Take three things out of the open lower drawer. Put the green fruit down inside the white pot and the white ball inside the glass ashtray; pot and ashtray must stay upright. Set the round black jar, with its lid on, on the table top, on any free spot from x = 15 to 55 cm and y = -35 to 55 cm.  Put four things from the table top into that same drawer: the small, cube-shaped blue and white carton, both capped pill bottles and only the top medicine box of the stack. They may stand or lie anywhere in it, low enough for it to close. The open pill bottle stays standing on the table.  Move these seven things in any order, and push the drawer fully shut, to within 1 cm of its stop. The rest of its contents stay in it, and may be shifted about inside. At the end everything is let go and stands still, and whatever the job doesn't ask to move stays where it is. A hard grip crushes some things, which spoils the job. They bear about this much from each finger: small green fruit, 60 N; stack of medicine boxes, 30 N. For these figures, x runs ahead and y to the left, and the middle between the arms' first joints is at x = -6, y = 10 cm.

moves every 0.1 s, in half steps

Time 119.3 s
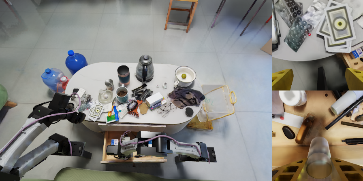C560 R479775276500600503600500505026 L413704324519591537589499455066

R509546507508502497500
R509542507508502497500
R509540507508502497500
R511542507508502497500
R513542507508502497500
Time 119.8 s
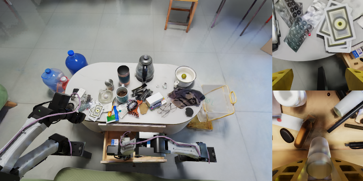C560 R479779276499600503600501505026 L413704324519591537589499455066

R513542507508502497500
R513536507510502495500
R513530507508502495500
R513526509508502495500
R517524507508502495500
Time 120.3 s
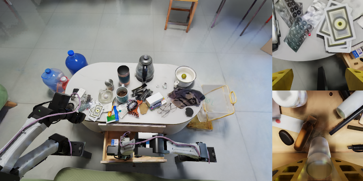C560 R478781276499600503600501505026 L413704324519591537589499455066

R517524507508502495500
R517524507508502495500
R517522507508504495500
R512514505506502497500
R506506503
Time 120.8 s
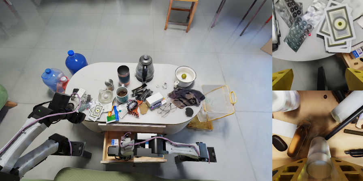C560 R480784277501600506600499504026 L413704324519591537589499455066

hold
R504500500
R508502499
R508500499
R506500499
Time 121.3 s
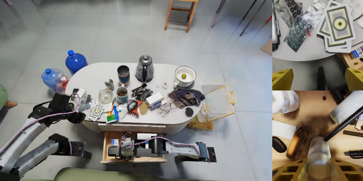C560 R481784277501600507600499504026 L413704324519591537589499455066

hold
R498496498
hold
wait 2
R498498500500500500525
R498498500500500500525
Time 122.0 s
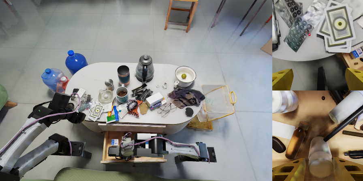C560 R481784277501600507600499504042 L413704324519591537589499455066

R498498500500500500516
hold
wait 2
R498490500
R498480500
R496472498
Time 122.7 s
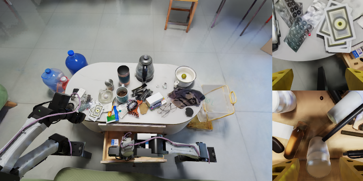C560 R482784277502600507600498504050 L413704324519591537589499455066

R496466498
R494456499
R494448497
R501430486504500504500
R510414477508502503500
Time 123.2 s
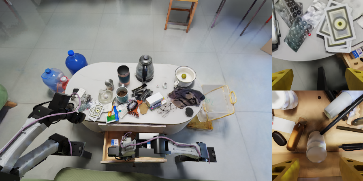C560 R482778276502600507600498504050 L413704324519591537589499455066

R521418458512502503500
R524432448514502503500
R527460440514504503500
R533482437514504501500
R535500439514506501500
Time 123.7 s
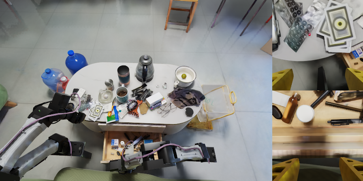C560 R488769263502599515600497507050 L413704324519591537589499455066

R529508445514508503500
R515506469510508505500
R511522487508508505500
R508534503506508503500
R510544505504508502500
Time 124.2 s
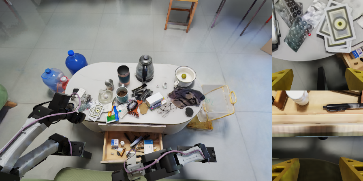C560 R490771255500598519600499506050 L413704324519591537589499455066

R515548507504506500500
R514546505
R510538505
R508534505
R508532505
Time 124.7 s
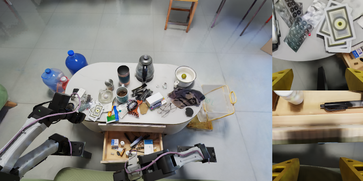C560 R492777255500598519600499504050 L413704324519591537589499455066

R508532505
R510532505
R508528505
R506520505
R504516506
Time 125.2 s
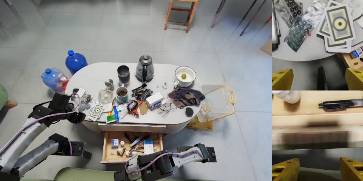C560 R492780255500598519600499504050 L413704324519591537589499455066

R504512506
R506512505
R506512505
R506512505
R506508503
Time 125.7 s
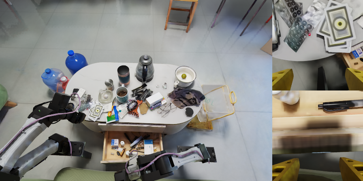C560 R493781256500598520600499504050 L413704324519591537589499455066

R504504502
hold
hold
hold
R503498510
R502496520504500500500
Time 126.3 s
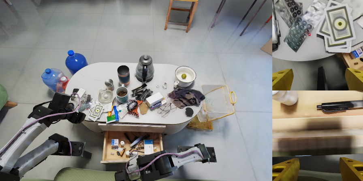C560 R493782256501598521600499503050 L413704324519591537589499455066

R498494528
R495492533506498501500
R491490541510498501500
R490490547516498503500
R487490557524498502500
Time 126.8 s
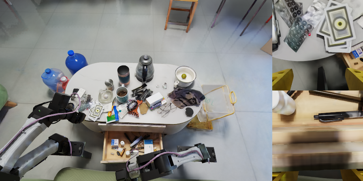C560 R494782259501597524600498504050 L413704324519591537589499455066

R488490571534498503500
R488490593547500504500
R487490609554500503500
R486488622558500503500
R487486628562500503500
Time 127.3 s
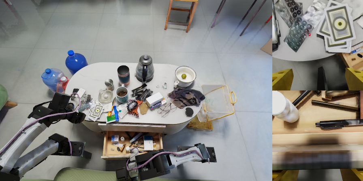C560 R494782270499590543600499504050 L413704324519591537589499455066

R489482631564500503500
R489482631566500502500
R489480629566500500500
R489478627566500500500
R488476619562500501500
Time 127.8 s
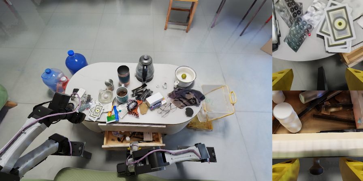C560 R493783288499572569600498504050 L413704324519591537589499455066

R489474609556500501500
R490472593550500502500
R490472569538500501500
R491472561530500499500
R489474555526500500500
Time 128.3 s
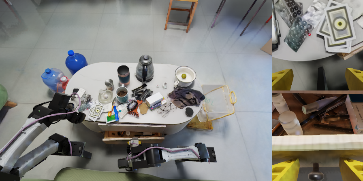C560 R493783298498558582600498504050 L413704324519591537589499455066

R490476553524500500500
R490476553522500500500
R490476549520500500500
R490476545518500500500
R492478543518500500500
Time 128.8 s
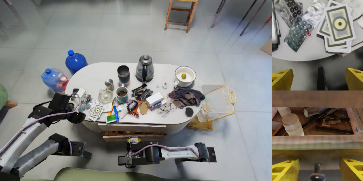C560 R492783303497554584600499504050 L413704324519591537589499455066

R494478543516500499500
R495480541516500499500
R495480537514502499500
R495480531514502499500
R496480528512502499500
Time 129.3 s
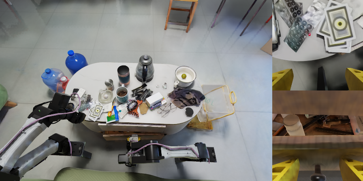C560 R492782305497553585600498505050 L413704324519591537589499455066

R496480526512502499500
R496482526512502499500
R496482524512502501500
R496484518510502501500
R497488510506500499500
